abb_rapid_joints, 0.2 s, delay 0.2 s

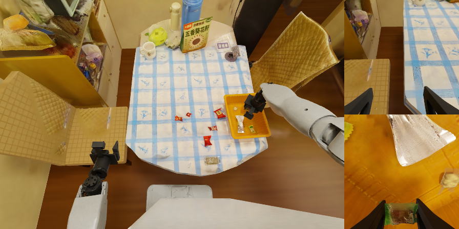R joints -41 -36 74 42 54 37 38, 592 -395 44, 1 1 -100, 55 83 1, 35. L joints -40 7 11 -108 10 7 8, 348 344 188, 89 0 -47, 0 -100 0, 61. Torso joints -89. Base. Head 0 66. Camera 161 59 959, 40 0 -92, 0 -100 0
T_ROB_R: MoveAbsJ [-41.3,-36.4,73.5,42.2,53.6,37.2,38.3], vmax, fine, tool0;
T_ROB_R: g_MoveTo 35.3;
T_ROB_L: MoveAbsJ [-40.0,7.3,11.4,-107.8,9.5,6.9,8.4], vmax, fine, tool0;
T_ROB_L: g_MoveTo 60.9;
Set_torso [-89.2];
Set_base [0.0,0.0,0.0];
Set_head [0.0,66.4];

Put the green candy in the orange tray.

T_ROB_R: MoveAbsJ [-41.3,-34.1,74.3,37.8,55.1,37.8,35.3], vmax, fine, tool0;
T_ROB_R: g_MoveTo 30.3;
T_ROB_L: g_MoveTo 61.0;
Set_base [-0.1,-0.1,0.0];
Set_head [0.0,66.5];
